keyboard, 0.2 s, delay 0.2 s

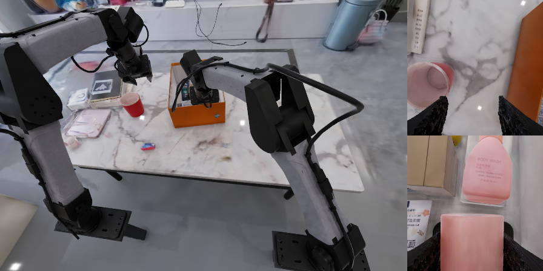R -35 500 525, -2 87 50, 100 -1 6, 52. L -263 398 548, -7 94 35, 98 -1 21, 54. Camera 552, -7 81 58, 100 8 0

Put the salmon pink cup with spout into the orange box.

R> f1 x41
